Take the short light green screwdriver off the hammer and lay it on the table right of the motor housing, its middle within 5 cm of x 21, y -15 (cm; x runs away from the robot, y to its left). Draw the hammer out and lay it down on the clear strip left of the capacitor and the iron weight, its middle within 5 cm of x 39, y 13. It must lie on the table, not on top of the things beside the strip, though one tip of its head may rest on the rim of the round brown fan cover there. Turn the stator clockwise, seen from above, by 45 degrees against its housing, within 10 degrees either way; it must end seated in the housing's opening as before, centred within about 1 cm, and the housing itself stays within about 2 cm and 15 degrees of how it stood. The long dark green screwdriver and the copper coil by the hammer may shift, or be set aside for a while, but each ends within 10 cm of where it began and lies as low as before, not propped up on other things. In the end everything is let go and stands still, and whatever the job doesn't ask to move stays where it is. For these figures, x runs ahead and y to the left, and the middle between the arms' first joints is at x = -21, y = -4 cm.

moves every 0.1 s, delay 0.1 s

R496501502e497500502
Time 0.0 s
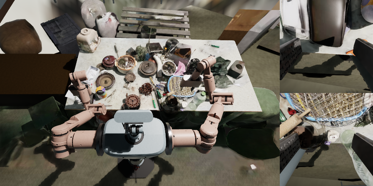C562 R598771402500600503600500498082e633736364 L384798396497600501600503504082e411766354

R485505506498500502500e490501505 L501501498
R470509512496499505500e479502511 L501501498
R456512516494498506500e468501516
R444515518493497506500e458499519
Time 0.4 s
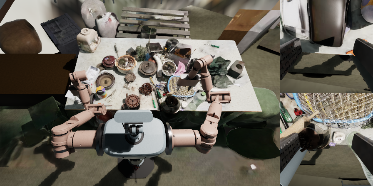C562 R590773406496600499600504500082e627736367 L384798396497600501600503503082e411766354

R435517518492496505500e450497520
R430520515492495503500e443494519
R428522511492494501500e440491516
R430524506493493498500e438488513
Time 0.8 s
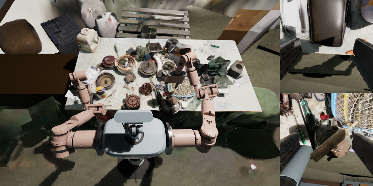C562 R564780413492599489599509506082e607734374 L384798396497600501600503503082e411766354

R435524500494493496500e437486508
R443524495495493494500e440486504
R453522493496494492500e444485500
R462519491498494492500e450486497
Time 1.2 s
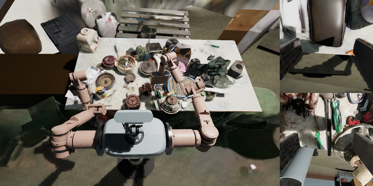C562 R540790413500598481599503516082e583728377 L384798396497600501600503503082e411766354

R471515491499495493500e460489495
R481512492499496494500e470491495
R489508494499498496500e482495497
R495504496e493499498
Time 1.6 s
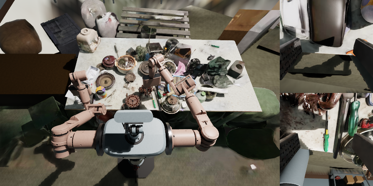C562 R530795411510598481597494523082e569724376 L384798396497600501600503503082e411766354

R499502498
R500502498
R500502497
R500502497
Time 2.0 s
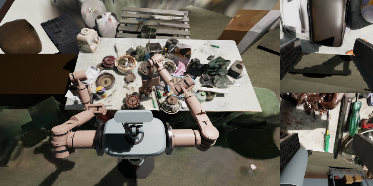C562 R530795411511598481597493523082e567723375 L384798396497600501600503503082e411766354

R501503498
R501503498
R500502497
R500502497
R500502498
R500502498
R500502497
R500503497
R500503498
R500502498
R501502497
R500502497
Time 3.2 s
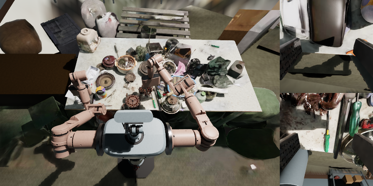C562 R529795411511598482597493524082e567723375 L384798396497600501600503503082e411766354

R500502498
R500502498
R500503497
R500503497
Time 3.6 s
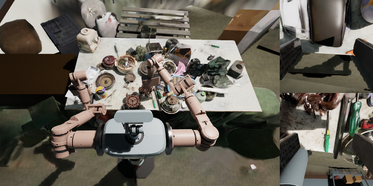C562 R529795411511598482597493523082e567723375 L384798396497600501600503503082e411766354

R501502497
R501502498
R500502498
R500503497
R500503497
R500502498
R502505493500501500495
R503509488501501501495
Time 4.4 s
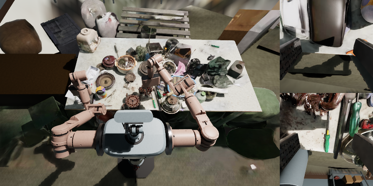C562 R529795411511598483597493523081e567724375 L384798396497600501600503503082e411766354

R505511486501501501493
R505510490500501500495
R504509490500501500493
R503509488501501500493
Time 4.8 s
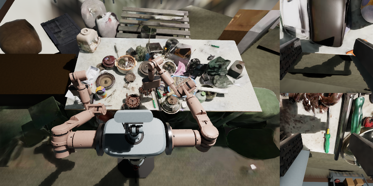C562 R530797408510598486597493523071e573730375 L384798396497600501600503503082e411766354

R504511486501501500493
R505512486501501501493
R505512486501501501493
R505511486501501500493
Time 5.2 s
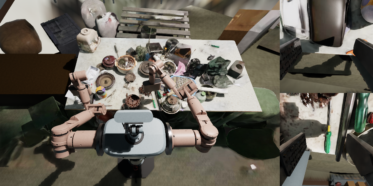C562 R531800404509599488597494523061e577736374 L384798396497600501600503503082e411766354

R504510488501501500493
R504510488501501500493
R505511488501501501493
R505512487501501501493
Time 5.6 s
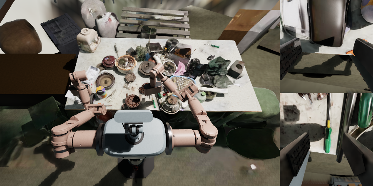C562 R533804400508599492597494522048e582742372 L384798396497600501600503503082e411766354

R505512487501501500493
R504512487501501500493
R504512487501501500493
R505512487501501500493
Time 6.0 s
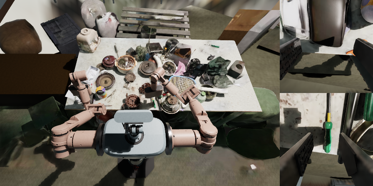C562 R534807395508600495597494521037e586748370 L384798396497600501600503503082e411766354

R504510490501501500495
R504511492
R504513492501501501500
R504515491
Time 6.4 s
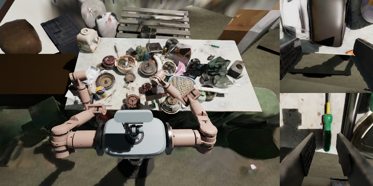C562 R536811391507600497597493522031e589752368 L384798396497600501600503503082e411766354

R505516491501501500500
R504514492
R503514495
R502514497
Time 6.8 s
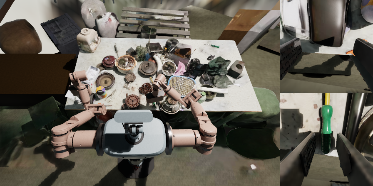C562 R537815389507600498597493521031e592755365 L384798396497600501600503503082e411766354

R501509497500502500495
R501504497499501500495
R501502498499501500493
R501502499499501500493
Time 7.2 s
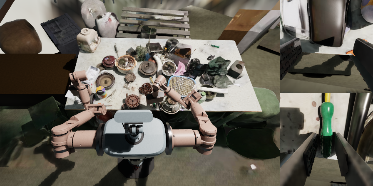C562 R537818389507600499598493521025e592757364 L384798396497600501600503503082e411766354

R501502499499501500493
R501502498499501500493
R501502498499501500493
R501502498500501500493
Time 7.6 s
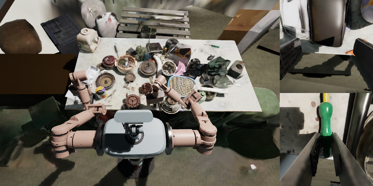C562 R537819389507600499598493521017e592757364 L384798396497600501600503503082e411766354

R501502498500501500495
R501502498499501499495
R501500494499501499506
R502498489
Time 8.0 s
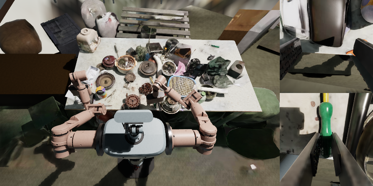C562 R537818389507600499598493521016e593757364 L384798396497600501600503503082e411766354

R500488489501499501500
R497479490502498501500
R493471493501495501500
R489467496500492501500
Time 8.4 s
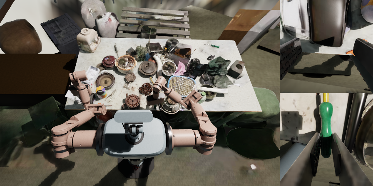C562 R537813384507600501597493524016e593756364 L384798396497600501600503503082e411766354

R490472498500493502500
R492480499500495501500
R496491499
R498498499
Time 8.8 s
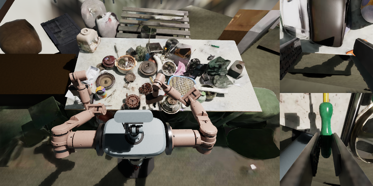C562 R534803384505600502594494533016e590752368 L384798396497600501600503503082e411766354

R500501499
R501502498
hold
hold
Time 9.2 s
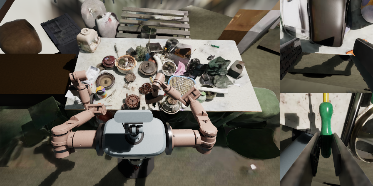C562 R533802384505600502594494534016e589751368 L384798396497600501600503503082e411766354

R498501500499498501500e501499501
R493504501499491501500e501494503
R488507503498482501500e500488507
R485509504498476501500e500482509
R485511506498475501500e500479510
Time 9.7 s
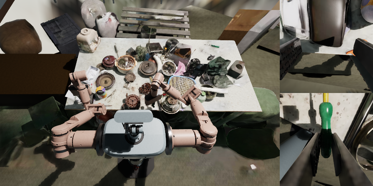C562 R530804384503600500586497551016e590748370 L384798396497600501600503503082e411766354

R486512507498476501500e500478510
R489510508499479501500e500479509
R493508508499484501500e500483507
R497505506500490500500e500489504
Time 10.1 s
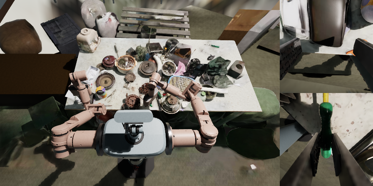C562 R524809386502600499564500577016e590740373 L384798396497600501600503503082e411766354

R499502503500497500500e500495502
hold
hold
hold
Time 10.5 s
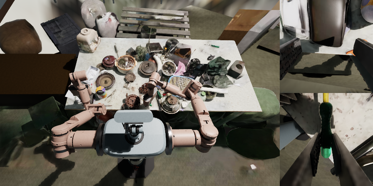C562 R524810387501600498559500581016e590738374 L384798396497600501600503503082e411766354

hold
R501506500
R500512500
R500510500
R501511499
R501513500
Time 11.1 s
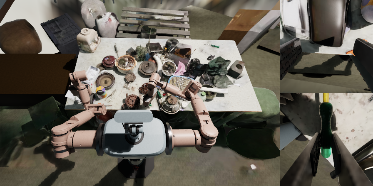C562 R524812388501600499559500580016e590739374 L384798396497600501600503503082e411766354

R500515500
R500510500
R500508499
R500508500
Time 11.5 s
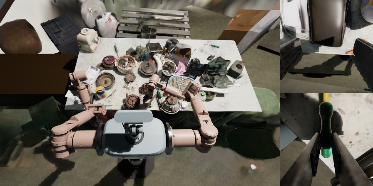C562 R524817388501600499559500580016e590741373 L384798396497600501600503503082e411766354

R501506500500500500517
R500502500500500500517
R500501500500500500507
hold
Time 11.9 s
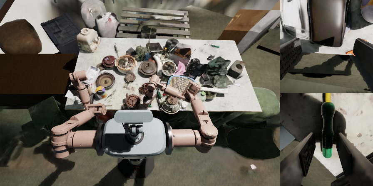C562 R524819388501600499559500580032e590742372 L384798396497600501600503503082e411766354

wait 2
R500492500
R500484500
R501472505500502500500
R503463510500505499500
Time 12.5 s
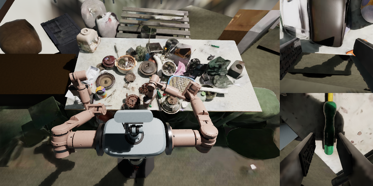C562 R524816388501600498560501580032e590740373 L384798396497600501600503503082e411766354

R504461515500507499500
R505463517500508499500
R504472514500507500500
R503480510500505500500
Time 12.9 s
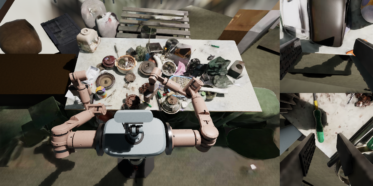C562 R526801393502600498567500574032e589733376 L384798396497600501600503503082e411766354

R501490505
R500497502
hold
hold
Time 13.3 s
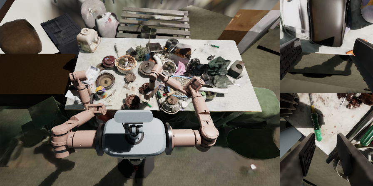C562 R526798395502600498569500572032e589730377 L384798396497600501600503503082e411766354

R501501508501503501500e504499500
R506505531505510504500e514497501
R514509558509518507500e525494501
R526508577513523509500e533492500
R536505582514523508500e536491499
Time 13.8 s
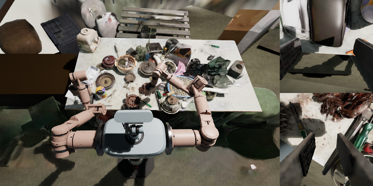C562 R527799407496600504578501562032e593729377 L384798396497600501600503503082e411766354

R539501573513520507500e531491498
R529498548509513504500e520494498
R514499519503505501500e508498499
R503500504
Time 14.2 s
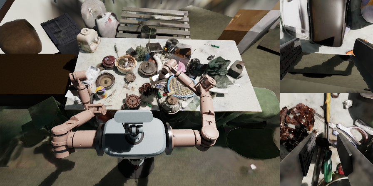C562 R541800436490597523593500538032e606726377 L384798396497600501600503503082e411766354

hold
hold
hold
R500505502500499502495
R500511503499499504495
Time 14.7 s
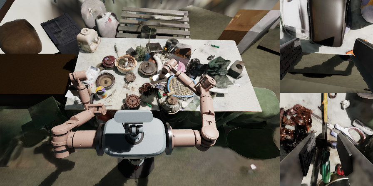C562 R541801436490597523593500538031e606726376 L384798396497600501600503503082e411766354

R500510502499500503500
R501511502499500502492
R500513503499499502492
R500514503499499503500
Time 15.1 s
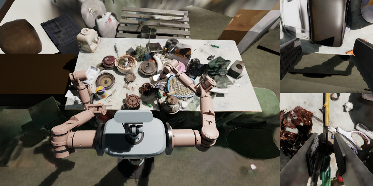C562 R541804438486596523592504539021e607728376 L384798396497600501600503503082e411766354

R499514503499499503500
R499512502
R498512502
R498513503
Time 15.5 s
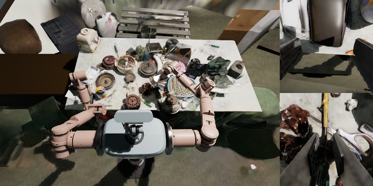C562 R541809439483596521591507540020e607731375 L384798396497600501600503503082e411766354

R497515503
R498512502
R498510501
R498509501
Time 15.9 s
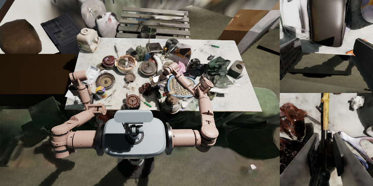C562 R540814441483596521591508540020e605733375 L384798396497600501600503503082e411766354

R498506501499500501481
R500502500499500501481
hold
hold
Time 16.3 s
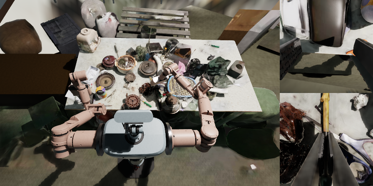C562 R539816441482596521591508540005e604734375 L384798396497600501600503503082e411766354

hold
R500497498497500499496
R501494497495500498497
R503484489493500497496
R505474483492500497496
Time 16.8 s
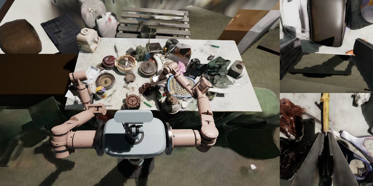C562 R540815439484598515592509539005e602732375 L384798396497600501600503503082e411766354

R502464489498500499496
R498459496504500501497
R498466499505499501496
R500476500503500501496
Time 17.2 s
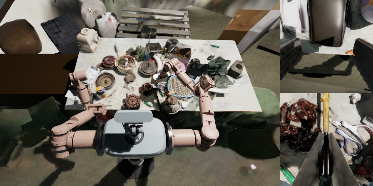C562 R540802435485598514591509540005e604726377 L384798396497600501600503503082e411766354

R500488500
R500497501
hold
hold
